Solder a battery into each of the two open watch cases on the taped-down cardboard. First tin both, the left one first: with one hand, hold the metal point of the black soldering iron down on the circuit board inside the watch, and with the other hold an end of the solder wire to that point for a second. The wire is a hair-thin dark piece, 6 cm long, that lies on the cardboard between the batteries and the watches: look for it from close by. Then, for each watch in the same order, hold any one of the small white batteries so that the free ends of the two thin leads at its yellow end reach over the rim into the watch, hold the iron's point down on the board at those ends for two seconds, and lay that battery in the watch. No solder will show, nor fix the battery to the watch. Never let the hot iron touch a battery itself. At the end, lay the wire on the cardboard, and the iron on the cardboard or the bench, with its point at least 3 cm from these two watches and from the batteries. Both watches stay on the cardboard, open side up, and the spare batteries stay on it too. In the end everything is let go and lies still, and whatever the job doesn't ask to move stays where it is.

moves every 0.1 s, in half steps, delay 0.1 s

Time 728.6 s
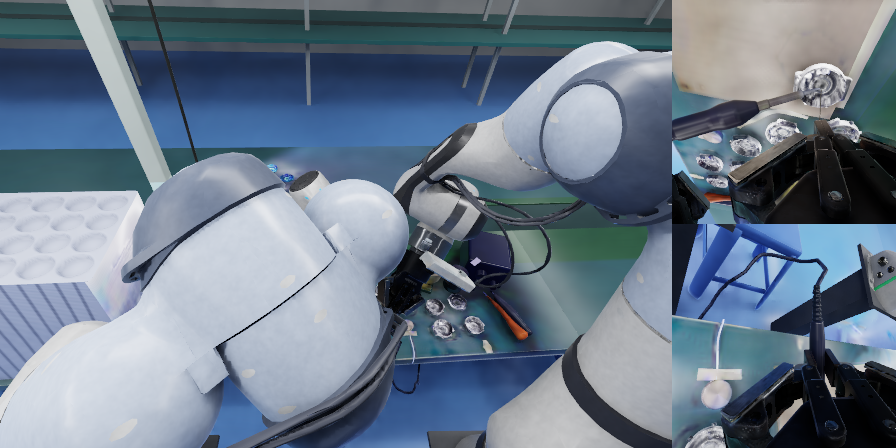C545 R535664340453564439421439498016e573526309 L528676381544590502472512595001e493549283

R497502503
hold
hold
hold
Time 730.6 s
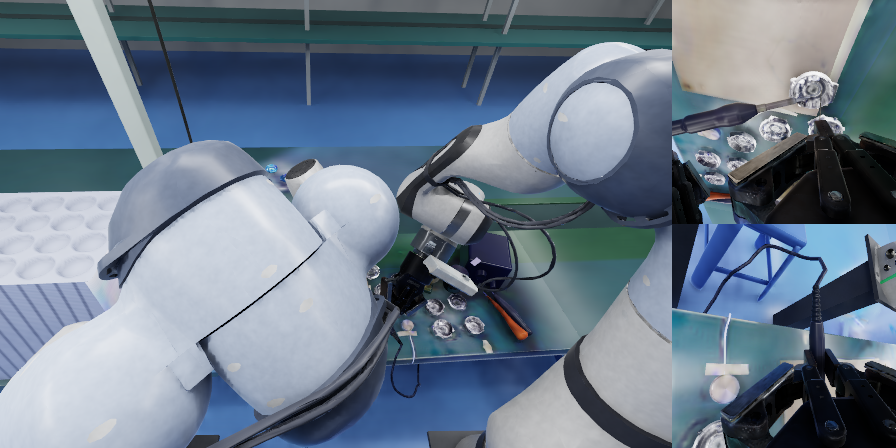C545 R536666341452567443421439496016e574525307 L523671382540592502470511595001e491547283

R493464465501486516490 L420500447498484530499
R492466460498482516490 L410502443498484533499
R492466463497482514490 L430498457500486525499
R490468456493476515490 L430498457500486525499
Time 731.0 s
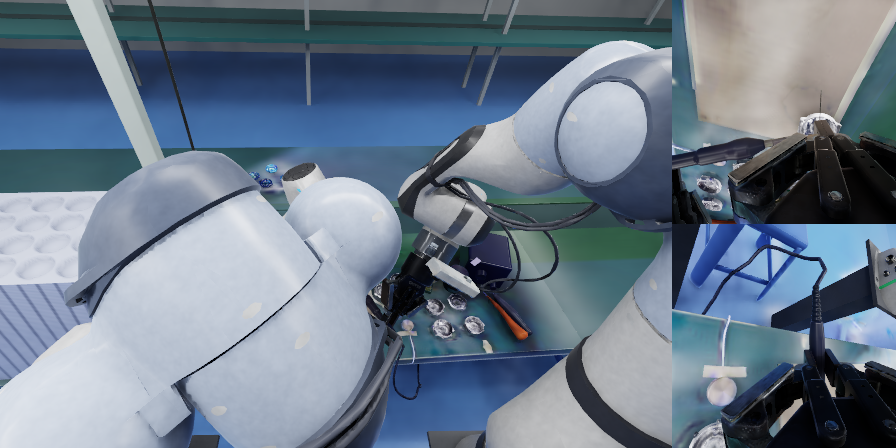C545 R536665339452566443422437493016e574524306 L513673375528596501464510593001e491545277

R491470450490470518490 L423498458500486528499
R491472445487464521490 L411498455500484531499
R496478453489468517490 L430494465501486527499
R498480452486464517490 L428498464503486528499
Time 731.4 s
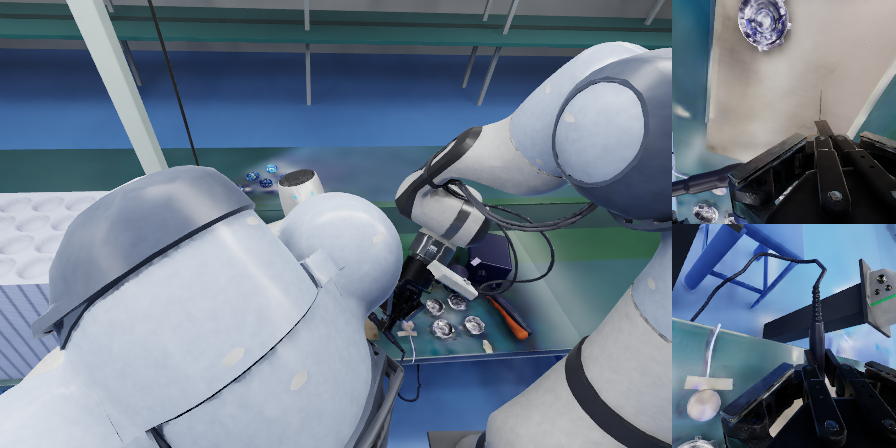C545 R534664335452562438427432488016e573525306 L503674369518598500459508591001e490544271

R498480452484462518490 L428502467503486528499
R498478452484460518490 L427504471504486530499
R499480448481456521490 L438510482505490526499
R499478445481454521490 L449512494508492523499
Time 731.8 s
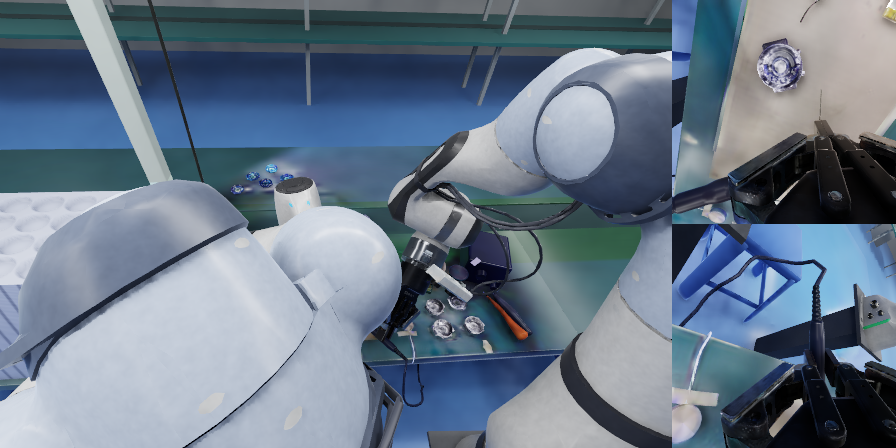C545 R533664330456555429434427483016e572527310 L495676362509600497454507588001e490544268

R500478449483456520490 L460512502508494520499
R500478455483460517490 L472510508508494517499
R503478460484464515490 L479510513510496516499
R506476463486466514490 L483508514508496514499
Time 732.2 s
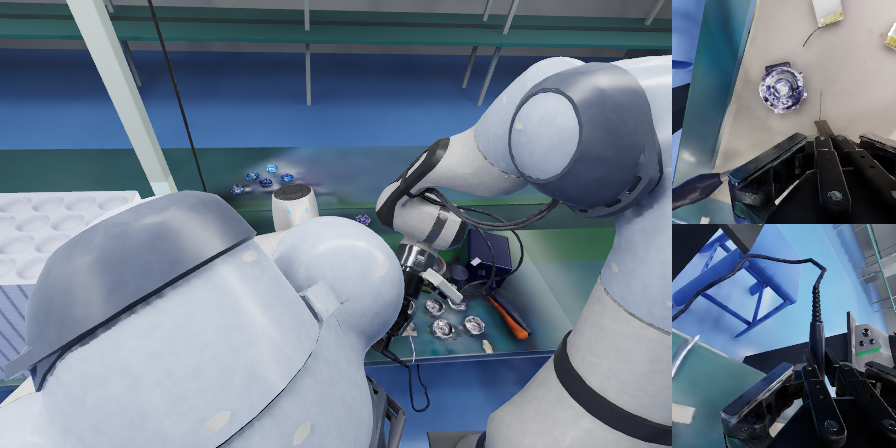C545 R532664324464548420443421479016e569530315 L491679360506600497452506588001e491545266

R507474465487468513490 L484508515510496513499
R507474465487470513490 L483508517508494511499
R509472469489474511490 L484506518510494510499
R510472476490478507490 L484506521510494510499
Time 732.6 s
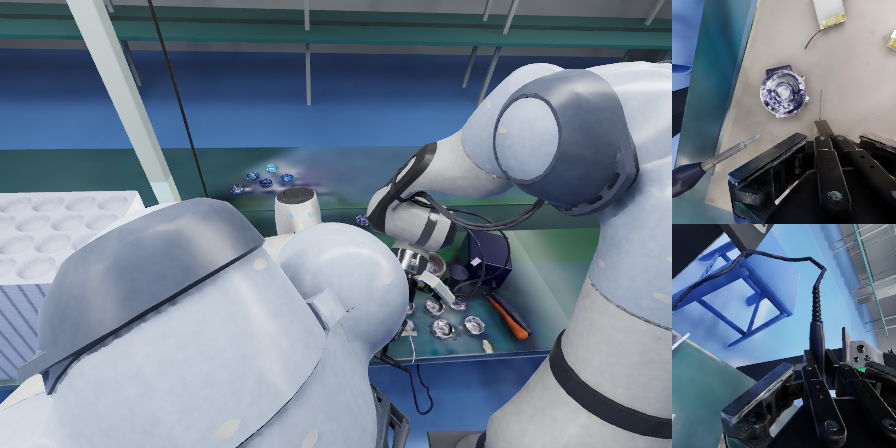C545 R531665321469544416449418476016e568532318 L491680359504600497453505588001e491546266

R513472482491482506490 L486508520508494509499
R514472483493484504490 L486508520508494509499
R514472483493484504490 L487506521508494509499
R514472483493486504490 L488502523510494507499
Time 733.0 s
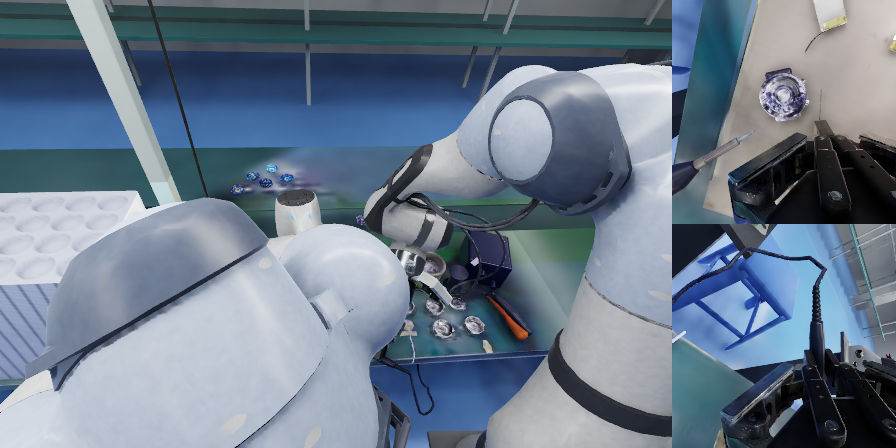C545 R531665320471542414450417476016e567533319 L490681359503600497453504588001e492546266

R510474487494488503490 L490500524510494507499
R507482490496492501490 L491500523510494507499
R504488493 L490500521510494507499
R504492496 L491500520507496507499
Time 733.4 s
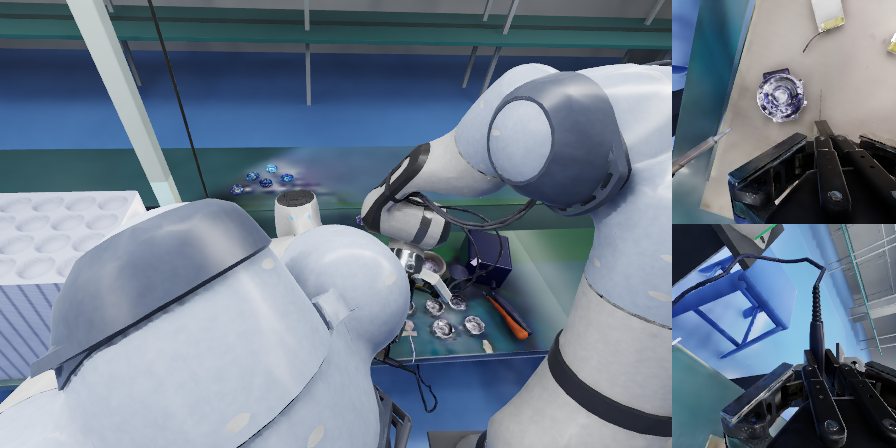C545 R532662319475540412453415475016e567533319 L490681360503600498452503588001e492547266

R503496497 L496500513506498506499
R503496500 L500498508504498504499
L506498503
L506498497
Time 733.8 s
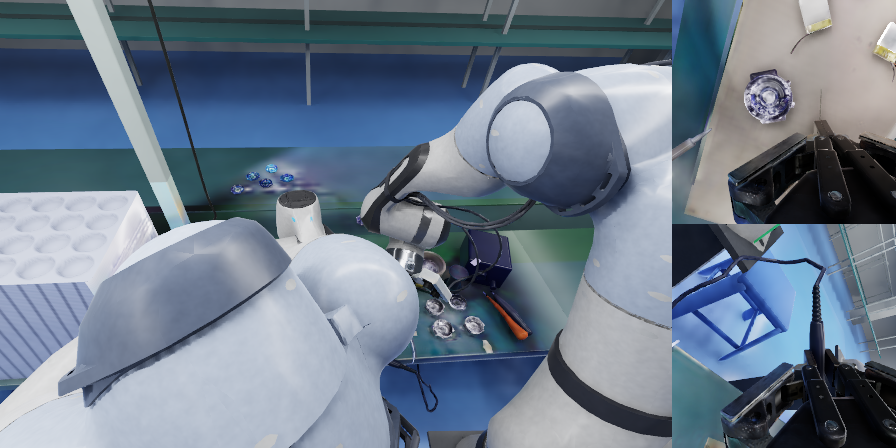C545 R532662319476539411453415476016e566533319 L488682362500600501450499587001e494549265

L504496496
L501496496
L499496499
L499496499
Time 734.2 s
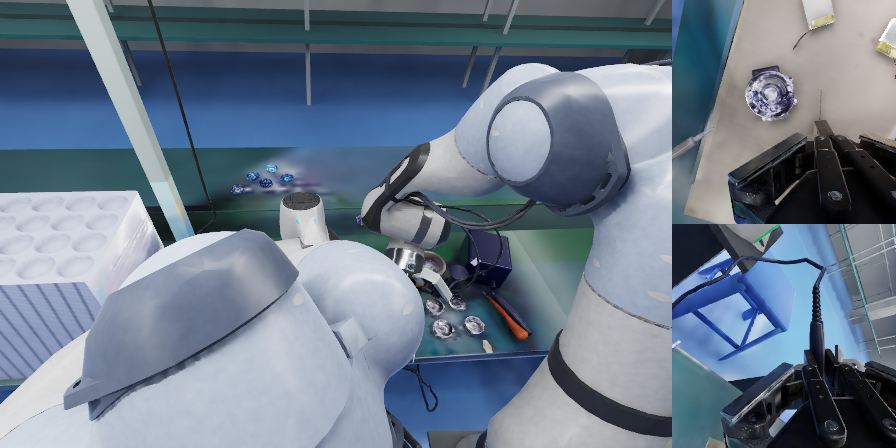C545 R532661319475539411453415476016e566533319 L489682362499600502450498587001e495550264

L499496499
L499498496
L500500494
L500500494
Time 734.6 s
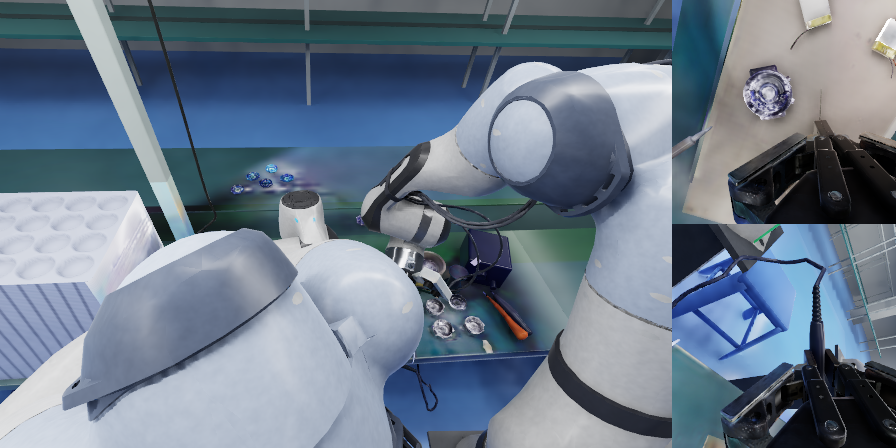C545 R532661319475539411453415475016e567532318 L489681363499600502450498587001e495550264

R501500496 L500500494
L500500494
L500500494
L500500494
L500500494
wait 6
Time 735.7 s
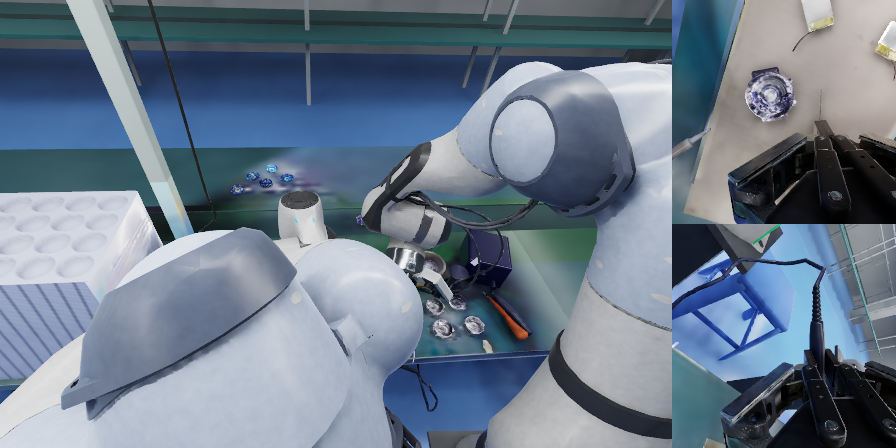C545 R532661318475539411453415475016e567532318 L489681362500600501450499587001e495550264

hold
hold
hold
hold
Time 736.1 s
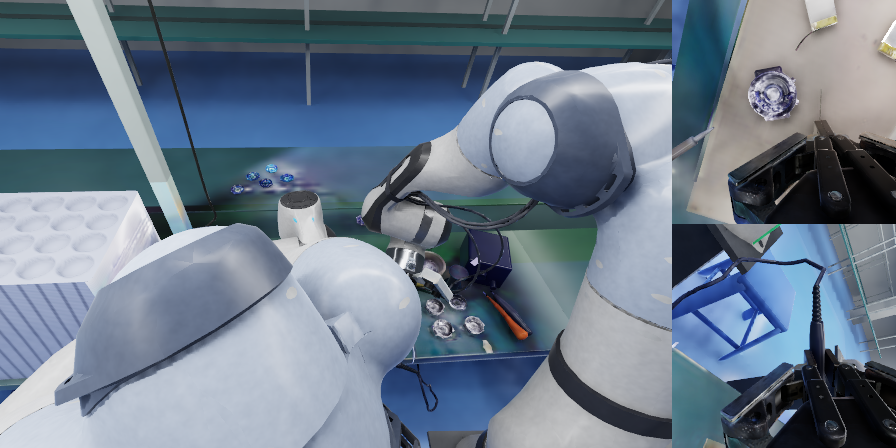C545 R532661318475539411453415475016e567532318 L489681361500600501450500587001e494549265

hold
L497500503501502501534
L497500503501502501534
L497500503501500501534
L497500503501500501523
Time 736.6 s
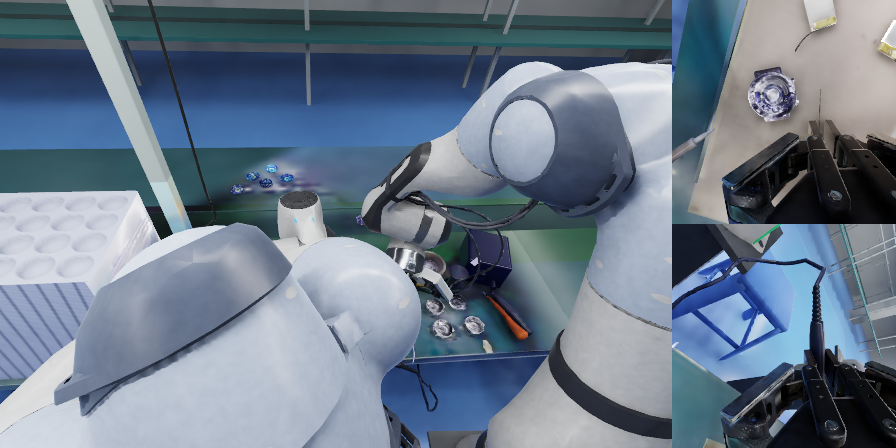C545 R532661318475539411453415475016e567532318 L489681361500600501451500587018e494549265

L497488503501500501511
L500476503
L499460501
L500452497
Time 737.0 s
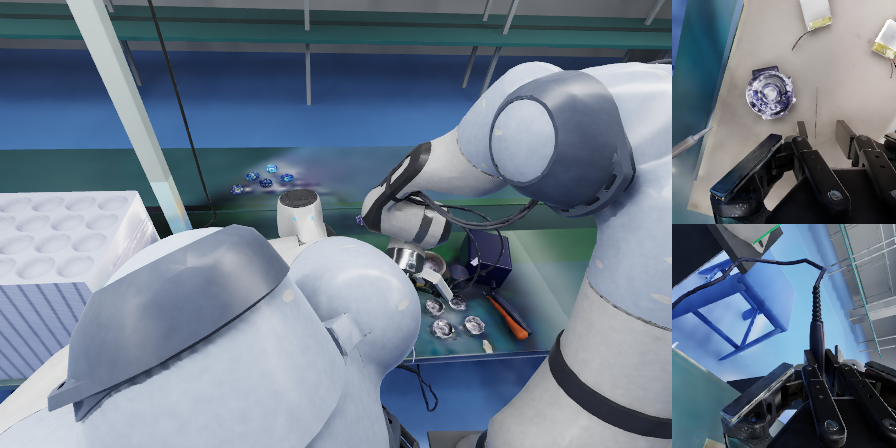C545 R532661318475539411453415475016e567532318 L489679362500600502451498587035e494549264

L500464492497454500500
L502478490496410499500
L500492489494376500500
L497500494496362501500
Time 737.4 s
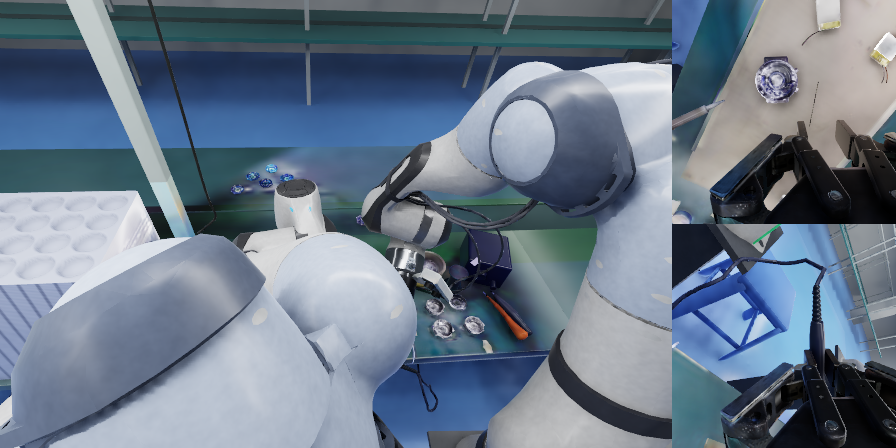C545 R533661318475539411453415475016e567532318 L490674362502600502432500573035e492547261

L496502501497356503500
L493504507499354507500
L493506510500352508500
L494506511503352509500
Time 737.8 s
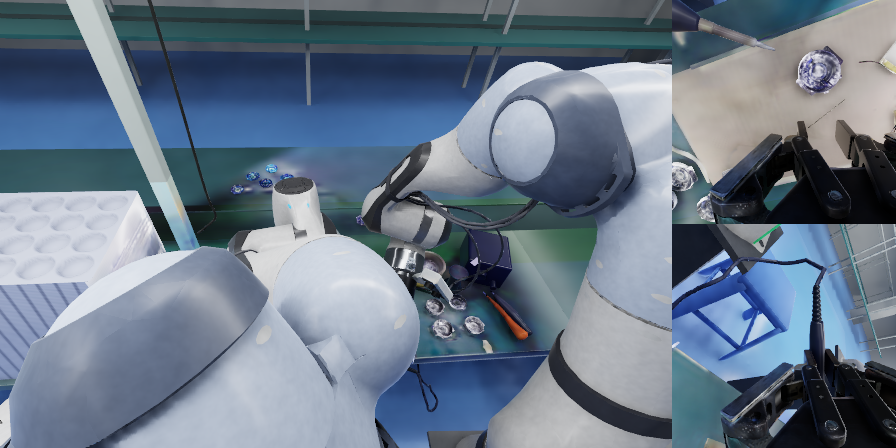C545 R533661318475539411453415475016e567532318 L490674360503600499400503509035e493548259

L497504514503352509500e544572465
L497504514503352509500e541572468
L497504514501352507500
L498502516501352507500
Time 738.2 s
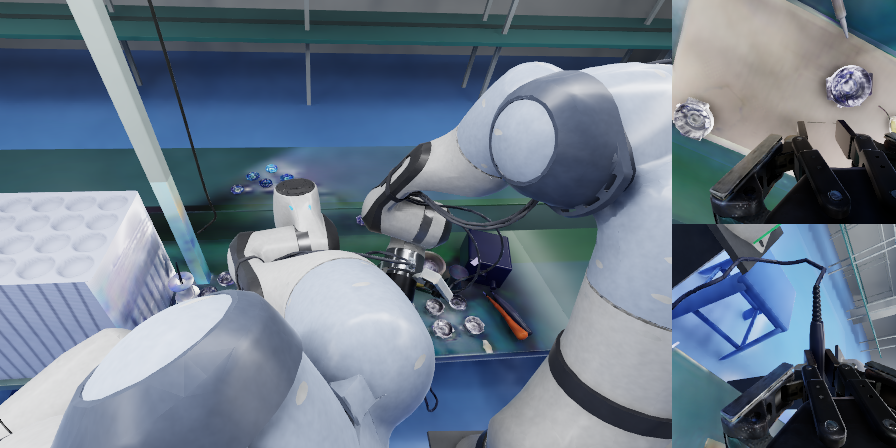C545 R533661318475540411453415475016e567532318 L490674360501600498422500438035e496553256

L498502516501354507500
L500502517501352507500
L500504517503352506500
L500504517504352507500
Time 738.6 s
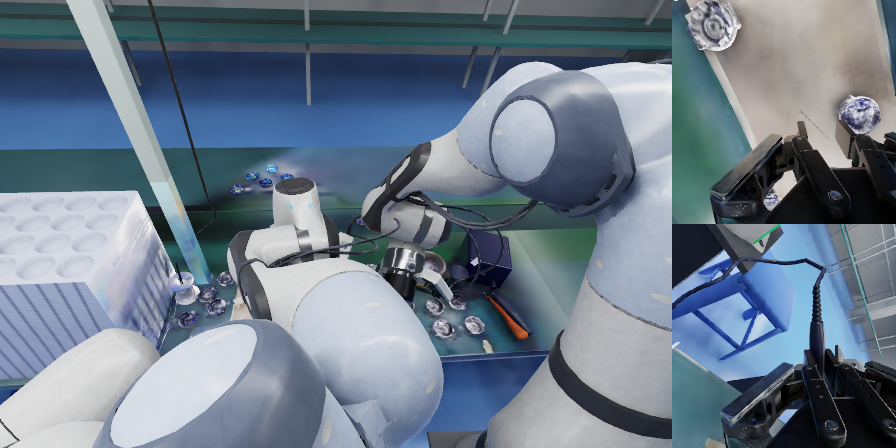C545 R533661318475540411453415475016e567532318 L490674360502600497486498401035e498557254

L475506500503384509500
L448506481501414507500
L437504475503442506500
L423504464504450504500
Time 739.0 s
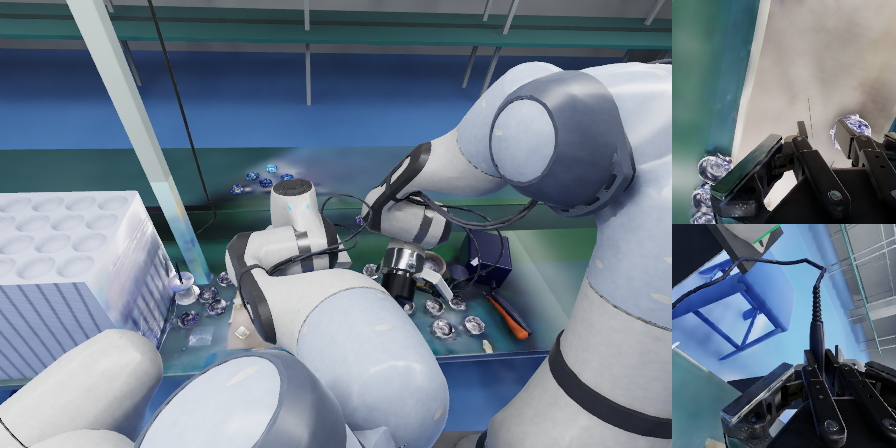C545 R533661318475540411453415475016e567532318 L487674359501600498541497409035e499560251

L418502457504454504500
L427502460504458504500
L432504465504462504500
L442504473504466504500e503526466
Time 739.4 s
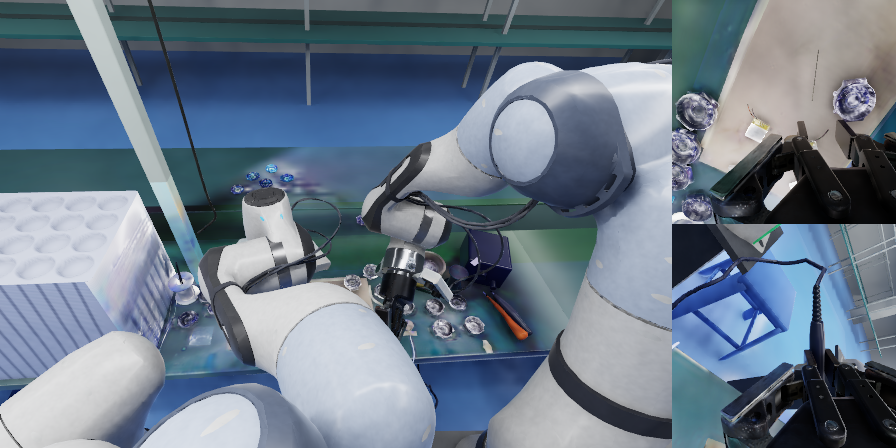C545 R533661318475540411453415475016e567532318 L476674352502600497559497419035e498560247

L451506481504472504500
L462504490504478504500
L472508497504482504500
L479510501507486504500
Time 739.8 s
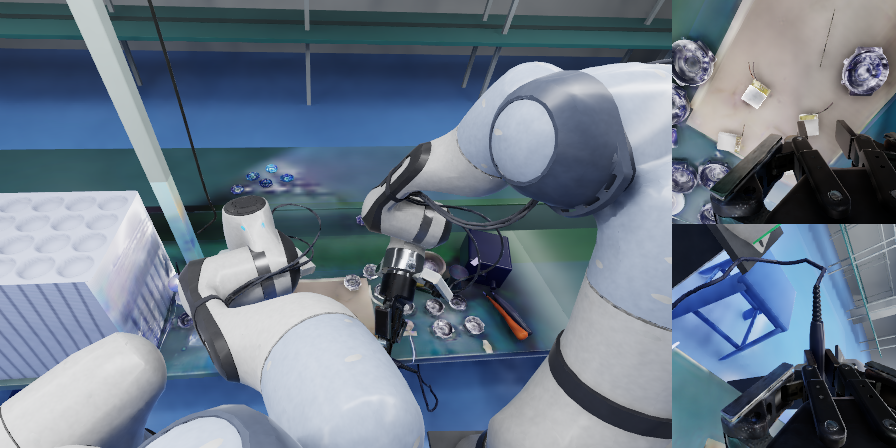C545 R533661318475540411453415475016e567532318 L469676347502600496567496426035e497560244

L482514504507490504500
L484514504506492506500
L486518503506494506500
L487520507506494506500
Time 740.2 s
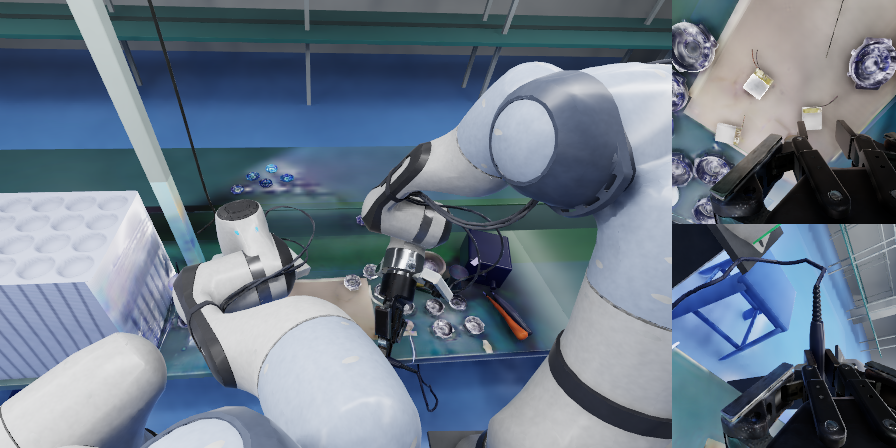C545 R533661318475540411453415475016e567532318 L467677346502600497570496428035e497560244

L489518508506494506500
L489518508504496504500
L489516511504496504500
L490514513504496504500
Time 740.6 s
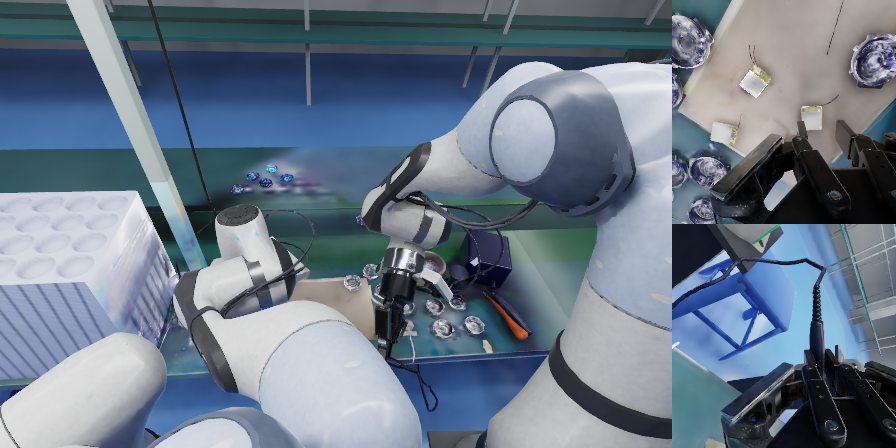C545 R533661318475540411453415475016e567532318 L467678346502600497570497429035e497560244

L489510514504496504500
L489508514504496504500
L489508514504496504500
L489508514504496504500
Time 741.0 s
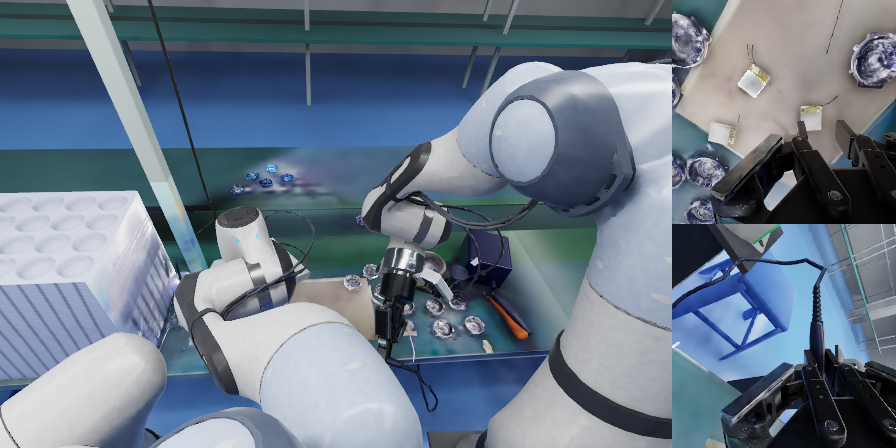C545 R533661318475540412453415475016e567532318 L467679345502600498570497429035e497561244

L489508514503496506500
L489504514503498506500
L494502511
L501500507
